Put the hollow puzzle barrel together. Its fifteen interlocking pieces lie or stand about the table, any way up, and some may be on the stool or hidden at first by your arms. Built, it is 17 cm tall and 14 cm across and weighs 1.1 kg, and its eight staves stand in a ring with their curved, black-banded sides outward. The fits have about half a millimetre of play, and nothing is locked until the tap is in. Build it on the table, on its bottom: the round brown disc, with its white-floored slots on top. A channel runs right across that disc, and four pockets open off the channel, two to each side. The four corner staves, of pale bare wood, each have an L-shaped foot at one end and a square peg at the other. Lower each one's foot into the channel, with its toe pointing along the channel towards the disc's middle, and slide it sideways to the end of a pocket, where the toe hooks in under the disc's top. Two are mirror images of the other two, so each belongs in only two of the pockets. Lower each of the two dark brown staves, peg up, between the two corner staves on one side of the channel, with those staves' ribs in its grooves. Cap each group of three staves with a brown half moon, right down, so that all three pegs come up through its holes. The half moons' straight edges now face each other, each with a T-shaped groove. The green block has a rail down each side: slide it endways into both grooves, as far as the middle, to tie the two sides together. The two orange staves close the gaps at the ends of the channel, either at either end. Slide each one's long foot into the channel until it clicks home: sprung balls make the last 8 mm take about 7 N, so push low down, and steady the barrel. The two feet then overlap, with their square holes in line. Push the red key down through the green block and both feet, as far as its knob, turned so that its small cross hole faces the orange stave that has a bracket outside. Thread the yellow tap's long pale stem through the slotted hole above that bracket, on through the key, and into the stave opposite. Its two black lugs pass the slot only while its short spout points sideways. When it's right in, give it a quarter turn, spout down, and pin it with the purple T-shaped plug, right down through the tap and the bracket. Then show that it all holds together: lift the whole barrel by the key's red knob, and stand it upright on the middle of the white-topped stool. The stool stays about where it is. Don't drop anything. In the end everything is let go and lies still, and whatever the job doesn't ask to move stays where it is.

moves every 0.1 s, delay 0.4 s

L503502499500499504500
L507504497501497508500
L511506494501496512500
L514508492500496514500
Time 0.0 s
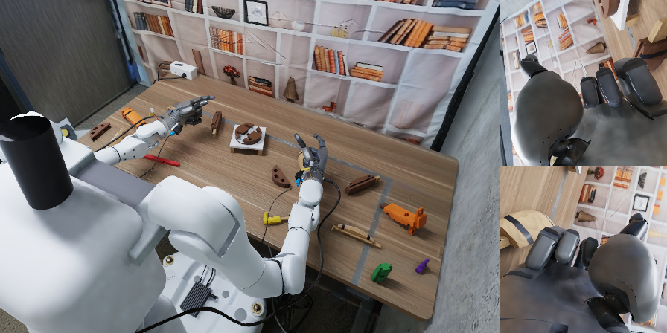C547 R552700481441497581430452447095e521677336 L462694523599486493513549586095e364676415

L516507490501496515461
L516507490501496516461
L517508490501496516489
L518507491501496516500
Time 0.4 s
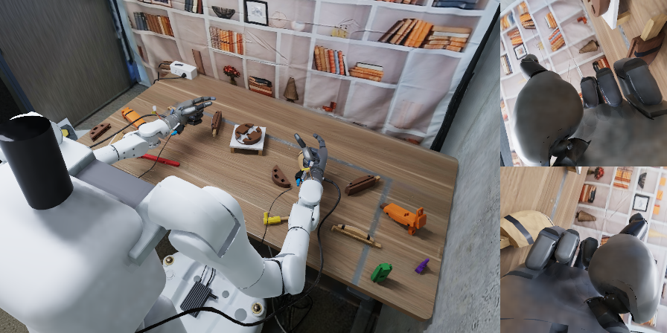C547 R552700481441497581430452447095e521677336 L465697523600502500499550587095e362675415

L519504492502495516500
L519503492502495516500
L521503491501496515500
L521504491501496515500
